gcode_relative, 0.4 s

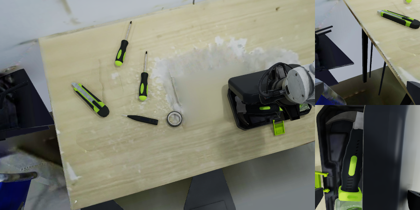R 358 -393 142, 17 -8 -98, 98 0 18, 80. L 251 397 151, 74 -33 -58, -39 -92 2, 80. Camera 162 16 962, 30 -8 -95, -25 -97 0

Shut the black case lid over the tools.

T1 G91 G1 X-38.1 Y0.7 Z-32.9 A2.5 B3.7 C0.6 S79.2
